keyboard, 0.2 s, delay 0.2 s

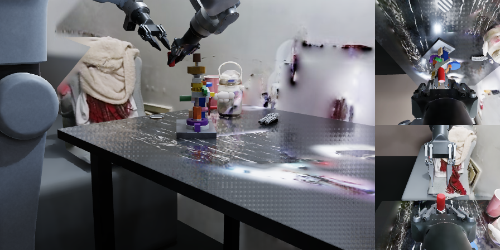R -52 94 1396, -50 61 62, 78 0 63, 22. L -80 50 1428, 49 61 -62, 79 -1 62, 38. Camera 304, 0 22 98, 100 0 0

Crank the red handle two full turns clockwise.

R> f1 x21 L> d4 f4 s4 q1 j1 x1
